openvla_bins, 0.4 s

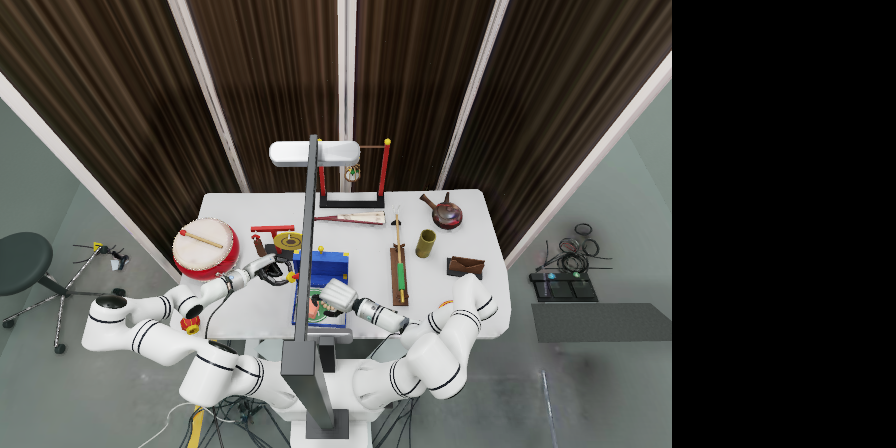R -47 272 1215, -58 63 52, -74 -67 -2, 28, tips -9 95 115, -26 120 145, -23 74 84, -38 78 71, -54 82 61. L -144 168 1181, 90 42 9, 26 -69 67, 21, tips -6 95 112, 11 114 147, 15 79 82, 32 81 74, 49 84 68. Camera 1309, -2 -53 -85

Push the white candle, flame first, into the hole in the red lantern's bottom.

124 112 106 100 88 161 86 128 128 128 128 128 128 128 128 128 128 128 128 128 128 128 128 128 128 129 127 128 0 128 128 128 128 128 128 128 128 128 128 128 128 128 128 128
